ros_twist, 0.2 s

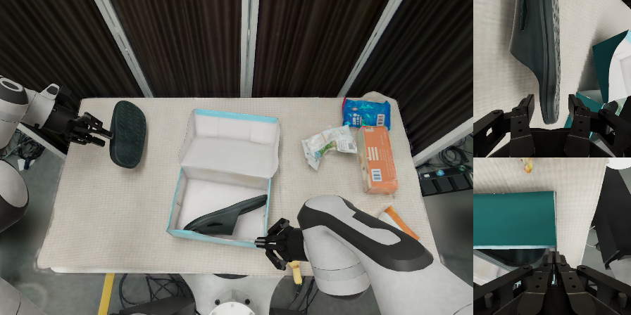R 281 -59 119, 3 71 -70, -100 4 0, 1. L 539 448 122, -3 -68 -73, 24 -72 65, 44. Camera 189 -9 903, 39 5 -92, 11 -99 -1

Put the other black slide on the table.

right_twist: {linear: {x: 0.000, y: 0.000, z: 0.000}, angular: {x: 0.00, y: 0.00, z: 0.00}}
right_gripper: {position: 0.000}
left_twist: {linear: {x: -0.035, y: -0.026, z: 0.130}, angular: {x: 0.19, y: -0.23, z: -0.26}}
left_gripper: {position: 0.044}
